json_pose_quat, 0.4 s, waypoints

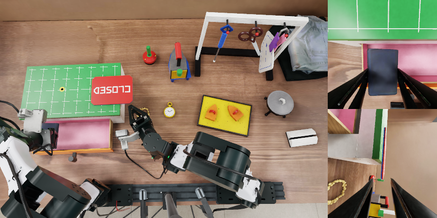R 287 143 115, 84 52 -11, 10 6 99, 35. L 203 441 97, 36 1 -93, 2 -100 0, 57. Camera 25 35 903, 32 0 -95, -2 -100 0
{"right": {"position": [0.287, 0.143, 0.115], "rotation": [0.324, 0.362, 0.653, 0.581], "gripper": 0.035}, "left": {"position": [0.203, 0.441, 0.097], "rotation": [0.001, -0.983, -0.012, -0.183], "gripper": 0.057}}

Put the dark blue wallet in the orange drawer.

{"right": {"rotation": [0.325, 0.362, 0.653, 0.581]}, "left": {"position": [0.210, 0.442, 0.084], "rotation": [0.003, -0.983, -0.012, -0.184], "gripper": 0.041}}
